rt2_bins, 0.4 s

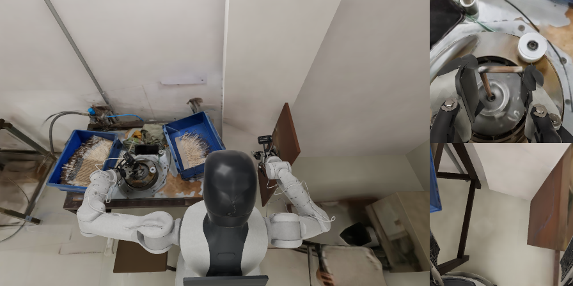R 459 -249 290, 79 10 -60, 12 -99 0, 120. L 438 474 139, 56 -61 -56, -74 -67 -1, 37. Camera -163 40 1395, 52 -2 -85, -3 -100 1

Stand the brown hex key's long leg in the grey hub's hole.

0 128 128 128 128 128 128 0 126 131 123 133 133 115 189
